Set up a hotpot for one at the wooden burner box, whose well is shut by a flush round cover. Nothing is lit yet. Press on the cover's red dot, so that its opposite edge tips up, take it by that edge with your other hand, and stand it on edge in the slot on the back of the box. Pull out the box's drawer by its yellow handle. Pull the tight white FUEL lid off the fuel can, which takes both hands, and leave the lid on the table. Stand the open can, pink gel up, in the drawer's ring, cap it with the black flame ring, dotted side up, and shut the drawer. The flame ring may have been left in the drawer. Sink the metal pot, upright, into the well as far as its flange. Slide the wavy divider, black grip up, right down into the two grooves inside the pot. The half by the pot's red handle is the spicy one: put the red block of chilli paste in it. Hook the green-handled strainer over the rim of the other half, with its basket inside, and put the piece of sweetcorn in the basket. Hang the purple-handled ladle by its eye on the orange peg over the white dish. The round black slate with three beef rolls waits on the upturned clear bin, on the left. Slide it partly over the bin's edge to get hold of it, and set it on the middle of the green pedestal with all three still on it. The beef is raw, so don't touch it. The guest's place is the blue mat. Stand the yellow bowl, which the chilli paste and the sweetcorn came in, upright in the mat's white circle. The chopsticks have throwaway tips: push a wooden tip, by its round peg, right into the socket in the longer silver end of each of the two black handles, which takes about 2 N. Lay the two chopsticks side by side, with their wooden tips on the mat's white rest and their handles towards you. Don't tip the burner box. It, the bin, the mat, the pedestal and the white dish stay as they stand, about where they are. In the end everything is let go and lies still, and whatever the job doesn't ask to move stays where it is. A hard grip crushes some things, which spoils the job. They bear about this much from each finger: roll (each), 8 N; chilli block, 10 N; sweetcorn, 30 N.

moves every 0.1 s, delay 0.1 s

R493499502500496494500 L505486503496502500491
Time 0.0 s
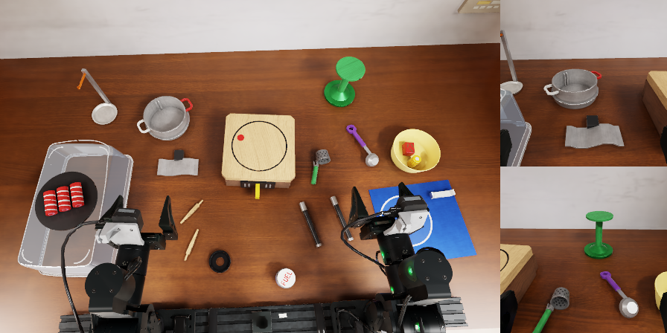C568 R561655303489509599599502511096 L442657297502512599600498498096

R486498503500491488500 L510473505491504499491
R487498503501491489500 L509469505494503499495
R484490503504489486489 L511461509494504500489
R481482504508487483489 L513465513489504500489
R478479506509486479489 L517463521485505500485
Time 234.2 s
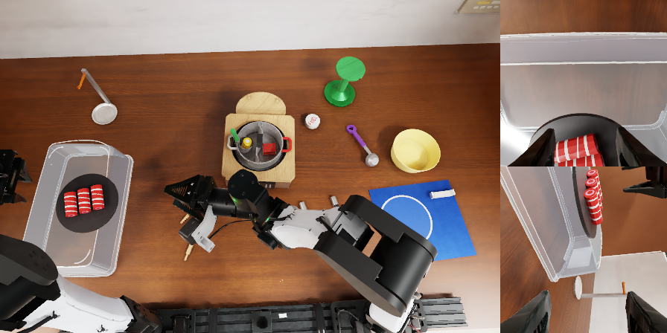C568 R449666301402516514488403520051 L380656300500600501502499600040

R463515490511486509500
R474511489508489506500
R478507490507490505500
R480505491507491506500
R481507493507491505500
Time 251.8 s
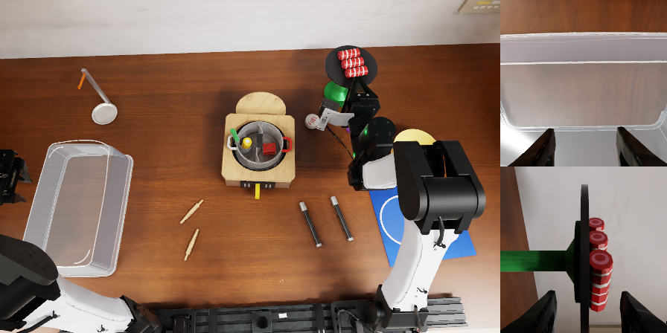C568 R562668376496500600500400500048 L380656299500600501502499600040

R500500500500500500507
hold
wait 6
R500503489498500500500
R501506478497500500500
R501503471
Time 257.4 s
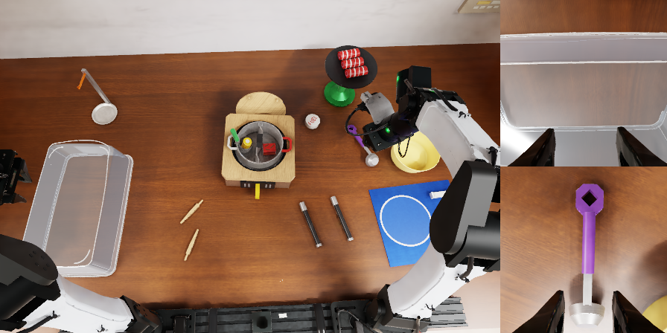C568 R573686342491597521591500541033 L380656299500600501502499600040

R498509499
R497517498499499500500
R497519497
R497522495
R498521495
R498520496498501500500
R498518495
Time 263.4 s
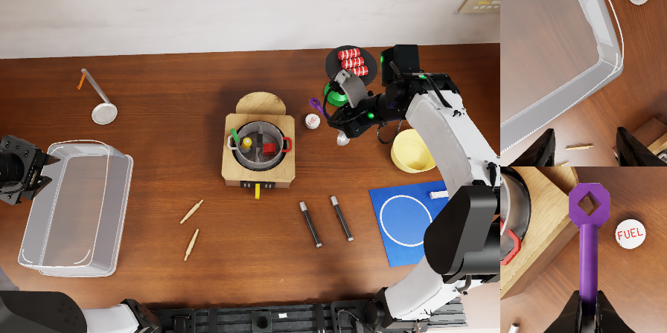C568 R543665345452584526573522565011 L400644307510592538541462583040

R454453492509486517490 L530483511515517498500
R455452491509486517490 L530483511515517499493
R456450490509486517490 L531482510515518499493
R456450489509487517490 L531482510515518499500
R456450489509487517490 L531482510515518499500
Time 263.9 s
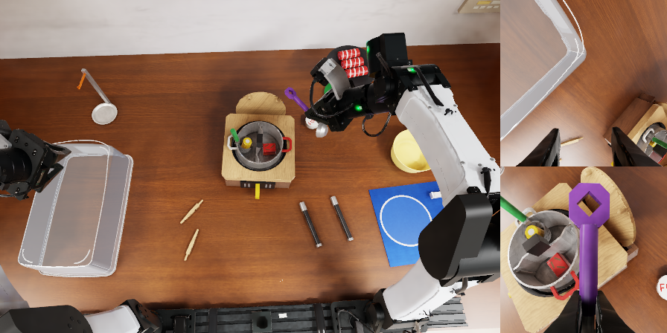C568 R526653344433571522557529577011 L408639311519585550554449567034

R456450488509487517490 L532482510515518498500
R457449489509487517490 L532482509515518498500
R458450489508487518490 L531482509515518498500
R458451488507487518490 L532482508516518499500
R459455488506487518490 L532482508516517499500
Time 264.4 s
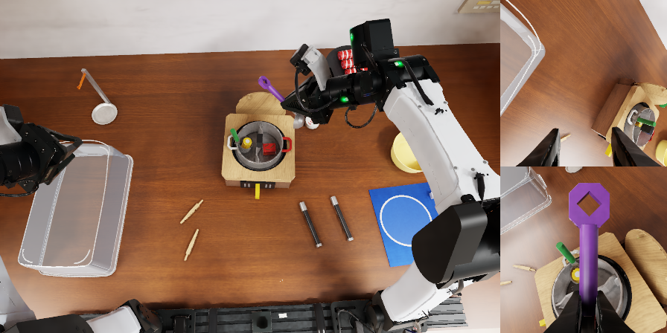C568 R511640342420557517539530587011 L415635315528576558563440548034

R459458488504487517490 L532481508515517498500
R459461488503487517490 L531480508515518498500
R460465489502487516490 L530481509515518498500
R460467488500487516490 L530480509516518498500
R460467487500487516490 L531479508517518498500
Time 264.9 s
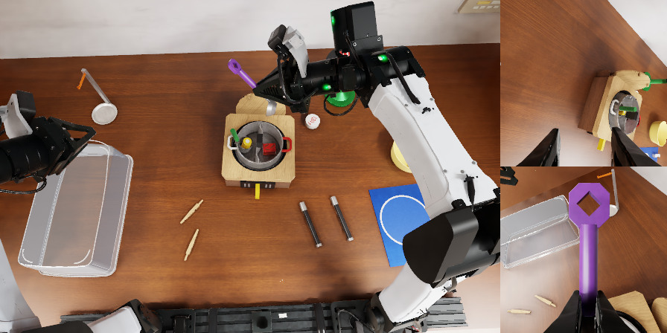C568 R496626341409540509521527594011 L422630318539567563569434528034

R463468487499487515490 L531480507516517498500
R463467490501488514490 L534479506517519498500
R463467495505488515490 L537477506518521498500
R473475494503491511490 L532480503515518498500
R485487491498494506490 L533479503516518498500
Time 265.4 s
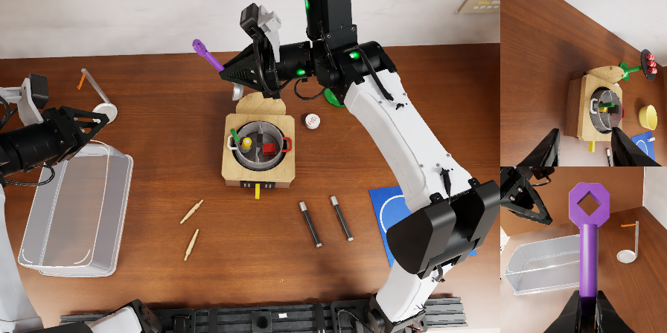C568 R482615341403524500505519598011 L430625322550557566572431506034

R494493492497496503490 L534477505518520498500
R496495494498497502490 L538475506520522498500
R496495494499497502490 L540474506520523497500
R496495494499497502490 L539474507520524497500
R496496494499497502490 L538475507520524497500
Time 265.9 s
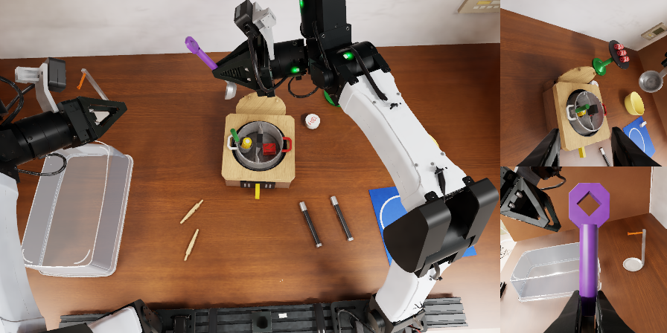C568 R479613340402520497501521598011 L441619325565543563569432475034

R496496495500497502490 L537472508522524497500
R497497496 L537468507523524498500
R499499498 L537467506524524498500
L536468506524523498500
L527475502518518498500
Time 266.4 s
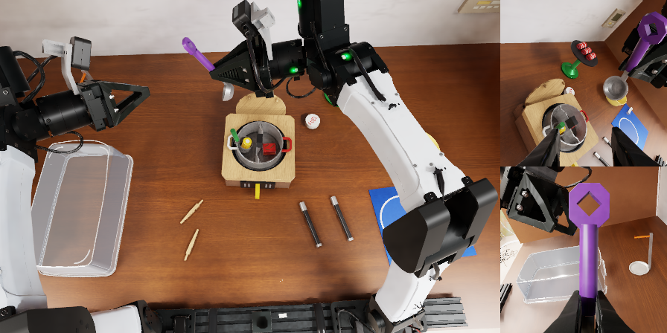C568 R478612339402518494498521598011 L452612331580530552558440445034

L525479501515516498500
L524481502514514498500
L525482502514514499500
L521483501511512499500
L518486501509509499500
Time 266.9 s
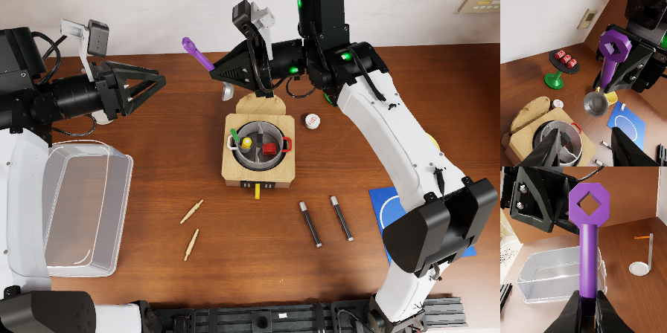C568 R478612339402518494498521598011 L459608334587523544549449429034

L517489500507507498500
L517491500505506498500
L516495499502506497500
L516497499500505497500
L515499499500504497500
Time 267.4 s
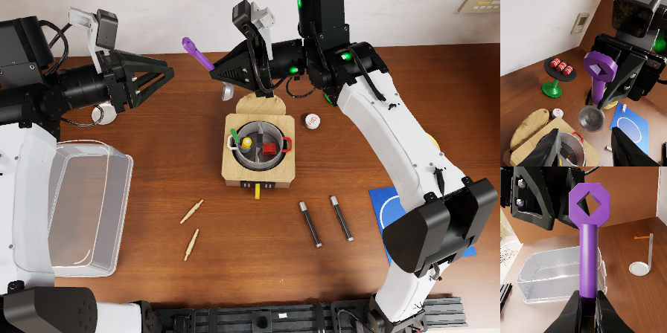C568 R478612339402518494498521598011 L463605335589520542546456423034

L512501498499504497500
L509503496497504498500
L508501495498503498500
L508500496500503498500
L508499497501503499500
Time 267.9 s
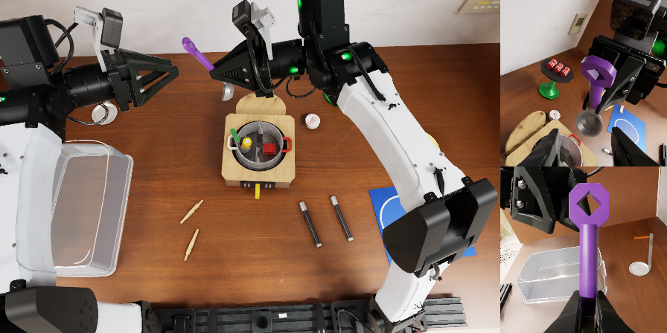C568 R478612339402518494498521598011 L465605336589519541545455423034

L507500495499503499500
L504499496
L502498497
L502498498
L501498498
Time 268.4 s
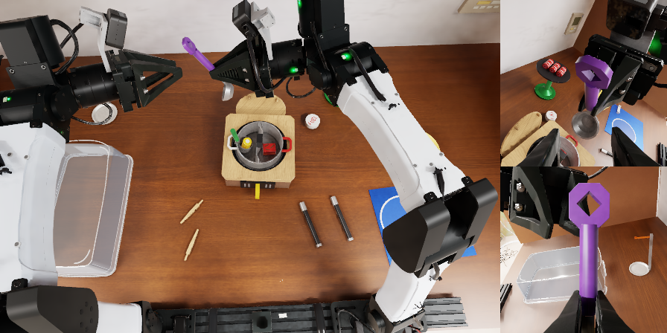C568 R478612339402518494498521598011 L466606336590519539543454423034

hold
hold
hold
hold
L508504499495499498500
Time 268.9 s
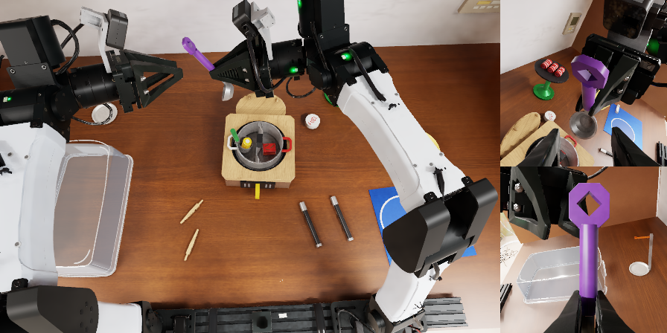C568 R478612339402518494498521598011 L467606335590518539543454422034

L515509498490498497500
L514509498489497497500
L511503503494496499500
L509498508500495500500
L510497509502495501500
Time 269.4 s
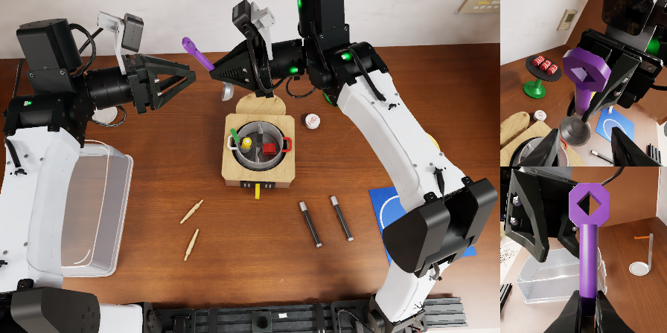C568 R478612339402518494498521598011 L472607335591517536540450423034

L507500507500495500500
L505500506499495500500
L504501506499496501500
L505500506499496501500
L505499507501496501500
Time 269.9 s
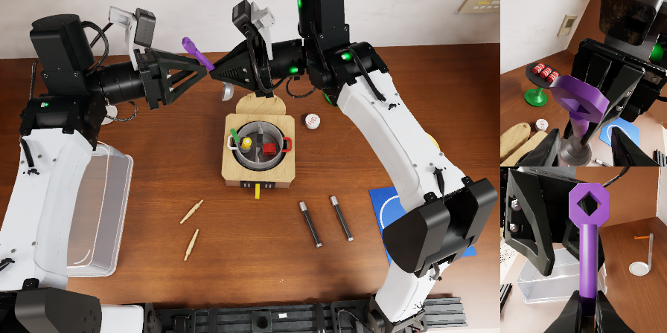C568 R478612339402518494498521598011 L476607337591516537540452422034

L505499509501496501500
L503501508500496500500
L500502507499496500500
L498504506497496500500
L497506506497496501500
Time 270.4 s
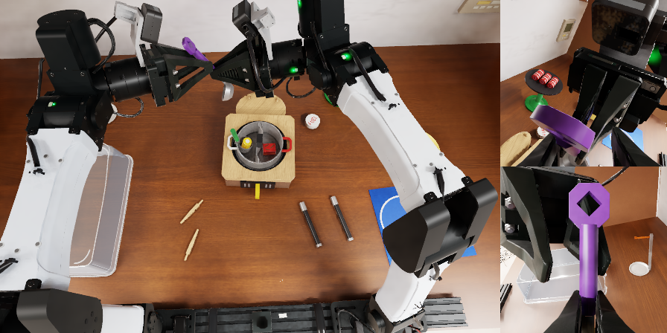C568 R478612339402518494498521598011 L478605338591515538540455420034

L497506506497496501500
L497505505498496501500
L498505505498497500500
L499504503498498500500
L499503502
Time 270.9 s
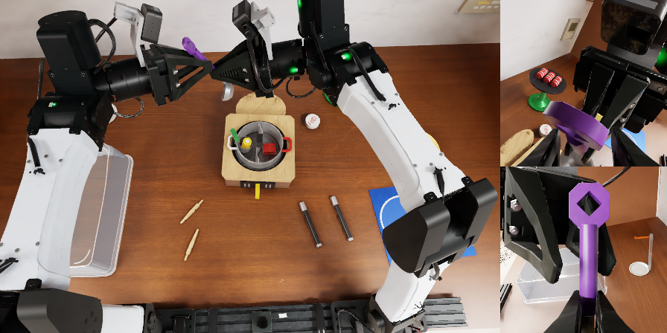C568 R478612339402518494498521598011 L478606339590516540543454422034

hold
hold
hold
L500500500500500500467
L500500500500500500467
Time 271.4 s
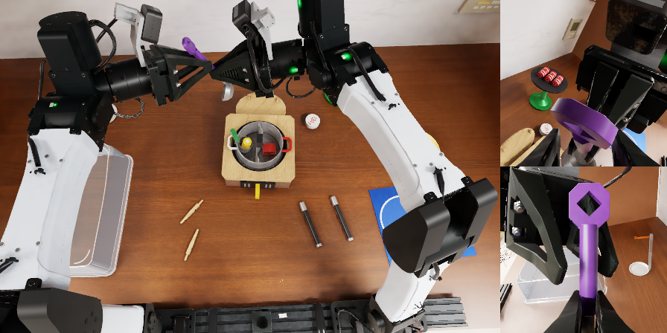C568 R478611339402518494498521598011 L478607340590516541544453423022

L500500500500500500490
L500500500500500500490
L500499500500500500490
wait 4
R500500501500501499524
R500500500500501500524
R500500500500500500517
hold
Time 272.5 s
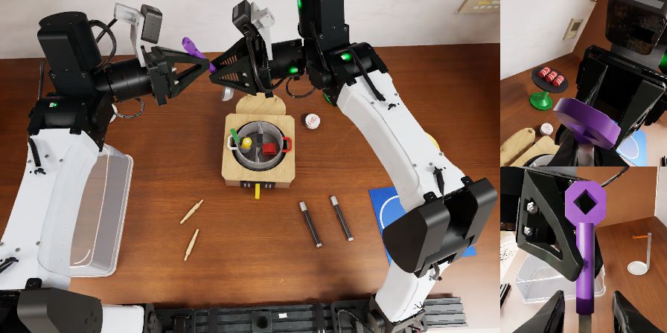C568 R478612339402518495499521598033 L478607340590517541544453423011

R500497498
R500497498
R500496499
R500496499
R513489501503500501500
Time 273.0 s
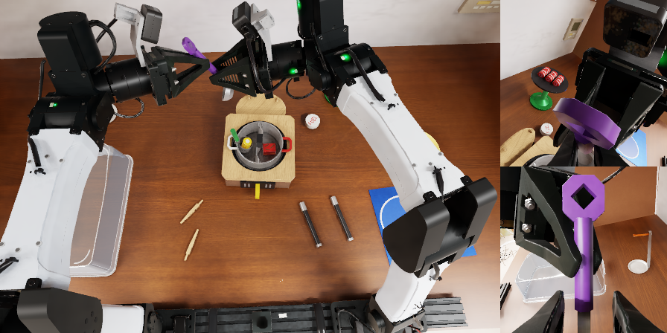C568 R478613339402519495499522598034 L478607340590517541544453423011

R526482502506501502500
R526480502508500503500
R535478504511501502500
R540476501514501501500
R533476500515500502500
